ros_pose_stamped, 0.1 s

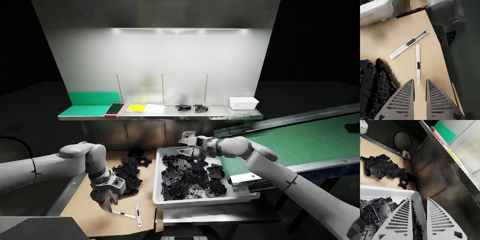R 349 13 257, 59 64 -49, 74 -20 64, 35. L 149 333 66, 0 0 -100, -97 25 0, 29. Base. Camera -233 23 759, 86 -1 -51, 0 -100 0
right_pose: {position: {x: 0.3489, y: 0.0134, z: 0.2574}, orientation: {x: -0.587, y: -0.631, z: -0.507, w: 0.001}}
right_gripper: {position: 0.0347}
left_pose: {position: {x: 0.1488, y: 0.3334, z: 0.0663}, orientation: {x: 0.613, y: -0.790, z: -0.002, w: 0.000}}
left_gripper: {position: 0.0294}
base: {forward: 0.0000, left: 0.0000, turn_left: 0.000}

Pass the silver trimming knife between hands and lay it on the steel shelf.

right_pose: {position: {x: 0.3489, y: 0.0134, z: 0.2575}, orientation: {x: -0.587, y: -0.631, z: -0.507, w: 0.001}}
right_gripper: {position: 0.0353}
left_pose: {position: {x: 0.1489, y: 0.3332, z: 0.0663}, orientation: {x: 0.613, y: -0.790, z: -0.002, w: 0.000}}
left_gripper: {position: 0.0299}
base: {forward: 0.0089, left: -0.0042, turn_left: 0.000}
